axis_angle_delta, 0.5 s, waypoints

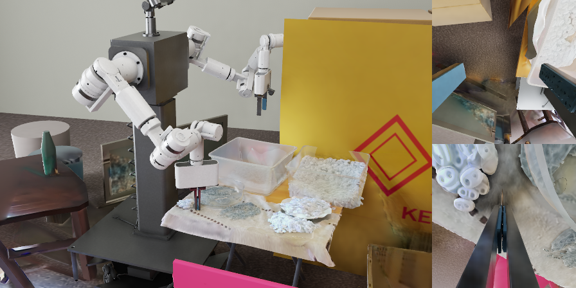R 253 -164 13, 0 0 -100, 85 53 0, 0. L 339 429 246, -1 0 -100, 3 -100 0, 94. Camera 906 -1739 890, -32 88 -34, 94 34 0

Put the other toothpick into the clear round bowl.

right position: 2.7 1.9 7.0; rotation: -0.69 -0.14 -0.71 0.3; gripper: 0.0
left position: 0.0 0.0 0.0
